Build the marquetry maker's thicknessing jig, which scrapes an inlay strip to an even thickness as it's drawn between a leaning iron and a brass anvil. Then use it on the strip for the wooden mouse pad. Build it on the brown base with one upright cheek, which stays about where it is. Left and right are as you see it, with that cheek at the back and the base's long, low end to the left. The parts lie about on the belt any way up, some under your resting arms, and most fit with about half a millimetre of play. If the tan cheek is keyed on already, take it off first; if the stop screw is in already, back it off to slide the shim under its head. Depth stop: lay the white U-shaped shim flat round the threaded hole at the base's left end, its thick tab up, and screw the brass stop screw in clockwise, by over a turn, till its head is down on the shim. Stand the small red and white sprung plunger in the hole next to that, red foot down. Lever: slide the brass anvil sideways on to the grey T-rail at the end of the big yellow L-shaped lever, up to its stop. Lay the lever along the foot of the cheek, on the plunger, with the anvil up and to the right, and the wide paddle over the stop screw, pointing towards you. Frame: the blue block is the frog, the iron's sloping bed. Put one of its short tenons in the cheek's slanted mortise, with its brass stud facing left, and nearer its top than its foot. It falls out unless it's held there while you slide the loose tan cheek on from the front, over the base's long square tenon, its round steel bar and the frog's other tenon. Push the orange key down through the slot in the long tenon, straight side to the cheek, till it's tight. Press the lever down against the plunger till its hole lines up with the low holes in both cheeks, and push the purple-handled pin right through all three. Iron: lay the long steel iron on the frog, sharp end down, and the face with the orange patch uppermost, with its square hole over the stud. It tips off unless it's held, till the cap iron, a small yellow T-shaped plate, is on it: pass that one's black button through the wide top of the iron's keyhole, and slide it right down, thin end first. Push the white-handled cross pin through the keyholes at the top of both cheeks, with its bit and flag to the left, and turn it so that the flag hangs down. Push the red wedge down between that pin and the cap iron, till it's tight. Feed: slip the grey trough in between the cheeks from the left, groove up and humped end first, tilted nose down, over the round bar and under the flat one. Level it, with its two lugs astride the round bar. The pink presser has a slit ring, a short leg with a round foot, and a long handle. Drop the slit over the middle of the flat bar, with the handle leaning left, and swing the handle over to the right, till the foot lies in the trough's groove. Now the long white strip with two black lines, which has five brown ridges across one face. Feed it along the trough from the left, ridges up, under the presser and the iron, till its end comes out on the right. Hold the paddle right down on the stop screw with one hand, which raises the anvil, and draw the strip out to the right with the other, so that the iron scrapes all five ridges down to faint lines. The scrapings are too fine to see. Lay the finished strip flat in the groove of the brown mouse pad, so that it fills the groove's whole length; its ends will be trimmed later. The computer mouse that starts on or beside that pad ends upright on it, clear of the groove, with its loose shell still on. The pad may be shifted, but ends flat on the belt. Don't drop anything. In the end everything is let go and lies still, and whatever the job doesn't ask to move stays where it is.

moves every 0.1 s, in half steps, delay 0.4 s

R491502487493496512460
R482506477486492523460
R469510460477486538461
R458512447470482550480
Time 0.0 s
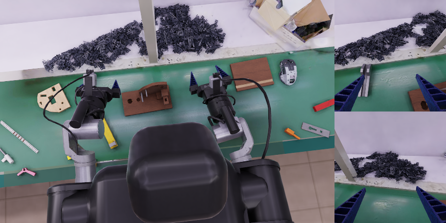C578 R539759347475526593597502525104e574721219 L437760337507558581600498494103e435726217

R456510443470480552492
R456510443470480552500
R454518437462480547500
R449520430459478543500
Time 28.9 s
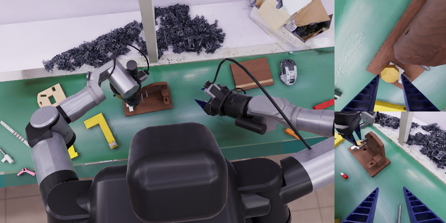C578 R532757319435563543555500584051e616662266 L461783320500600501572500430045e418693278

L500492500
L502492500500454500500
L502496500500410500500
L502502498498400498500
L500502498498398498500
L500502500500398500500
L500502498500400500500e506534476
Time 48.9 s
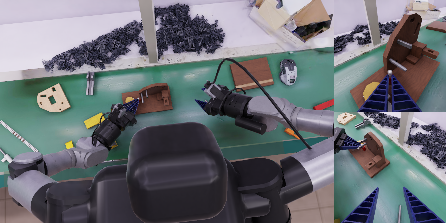C578 R532757319435563543555500584051e616662266 L471780321558526577580500440008e398705245

L498510500
L498508500
L496506500
L496506498
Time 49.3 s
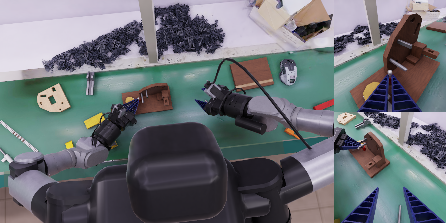C578 R532757319435563543555500584051e616662266 L471780321558526577580500440008e398705245

L496506498
L496504498
L496504498
L496506498
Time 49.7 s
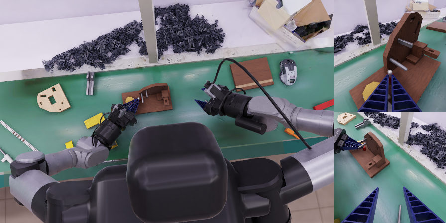C578 R532757319435563543555500584051e616662266 L471780321558525577580500440008e399706245

L496506498
L496504498
L496504498
L496506498
L496506498
L496504498
L496504498
L496506498
L496506498
L496504498
L496506498
L496506498
L496504498
L496506498
L496506498
L496504498
L496506498
L496506498
L496500498
L494496498500502500492
L494498498
L496502498
L496502500
L496502500
L496502500
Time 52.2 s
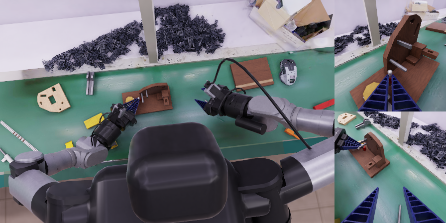C578 R532757319435563543555500584051e616662266 L471779321559525577579499439008e398705245

L496502500
L496502500
L496502500
L496502500
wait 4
L498500500
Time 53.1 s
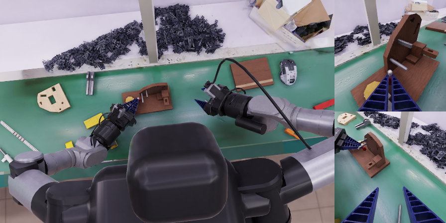C578 R532757319435563543555500584051e616662266 L471780321559525577579500439008e398705245

L498502498
hold
L500502500
L502502502
L502502502
L504502500
L504502500
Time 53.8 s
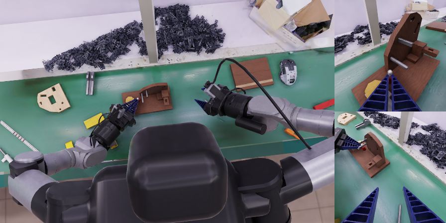C578 R532757319435563543555500584051e616662266 L470780321559525577579500439008e398705245

L502502498
hold
L502502498
L502504500
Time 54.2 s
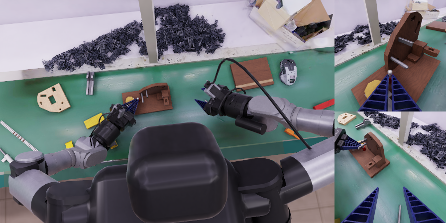C578 R532757319435563543555500584051e616662266 L470780321559525577579500439008e399705245

hold
hold
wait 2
R500502494492510501489 L502500500498500500514
R499506486484520505489 L502500500498500500507
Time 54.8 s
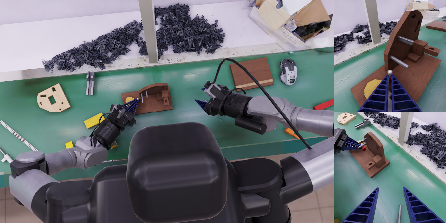C578 R532757319435563543555500584051e616662266 L470781321559525577579500439008e399706245

R496508474471534510494 L489492485
R494512466461546515500 L476488472
R493512459461548515500 L471488462
R491514459461548515500 L473486460
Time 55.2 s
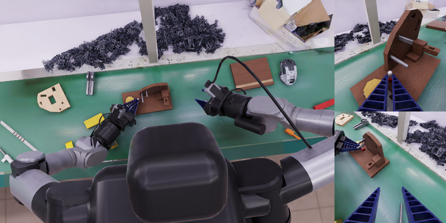C578 R532758319437564543559504580044e616662266 L471781320559526576579499439014e398705245

R489512457459548515500 L449488458478488502528
R491514455461548515500 L429488455458478503528
R489514453461546515500 L444482468456476501516
R492508469477526508500 L479486482470484500500
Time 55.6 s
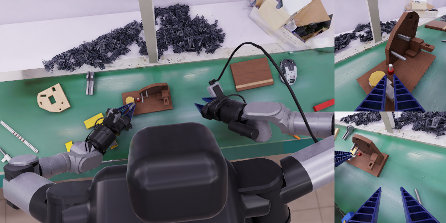C578 R532761312445571545581529551041e616662266 L466779315559526576579500439015e394701242

R492508473477526508500e503518490 L487486489472486498500
R495508480481522509500 L483492489474486500500
R492508473477528510500 L484486493472486500500
R495506480483522507500 L489494489476488500500
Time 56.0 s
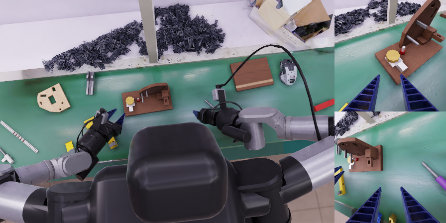C578 R531764304453578542588547512041e616665266 L452779308546549574588488453042e384690236

R492508469477526508500 L484488495472486502500
R496508478481522507500 L487496489474486502500
R494508471477526508500 L482486497468484504500
R495514462465542514500 L479496486458478503500
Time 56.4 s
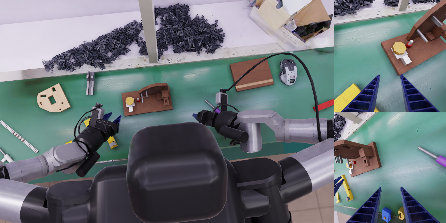C578 R531765299456581538585552488041e616668264 L448778305538564567592480467043e382682240

R492508471477526508500 L484486499470484504500
R494510471477528508500 L484488495464482503500
R493514459465544514500 L475494486450474504500
R493516453461548515500 L472490496445472506500
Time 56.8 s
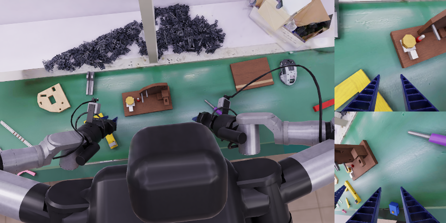C578 R531767293458585533575552460041e616670263 L443779302528580553596476486043e382673248

R493516455461548515500 L472490496441468506500
R495516458461550515500 L470488498437464508500
R495514462461550513500 L470488498431460507500e531528538
R495514462459548513500 L480486499440464504500e524548526
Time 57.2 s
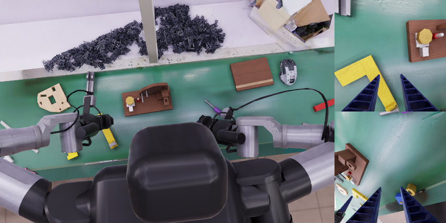C578 R530770286459588525556545430041e617673261 L439778299519594530597478508043e385663260

R495514464461548515500 L498486498452470499500e524546524
R498512474469538512500e504514468 L496496506476484500500
R497510480477528508500e504514474 L494500502486492501500
R497506490486520505500 L496500500492496499500
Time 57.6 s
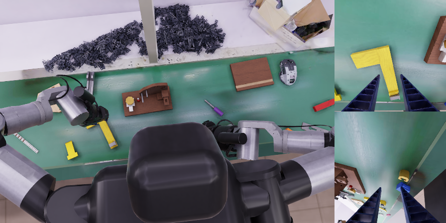C578 R529773277457589513520524405041e618675257 L432778296510599496594492534043e392661269

R497504490490512503500
R496500496494506504500
R498500498
hold
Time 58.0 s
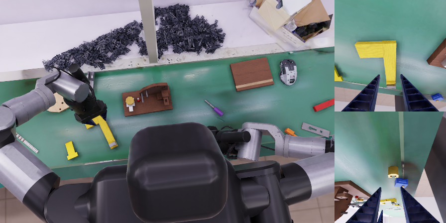C578 R528775272453588506494504400041e618677252 L431776296512597478589499545043e395666272

hold
hold
hold
hold
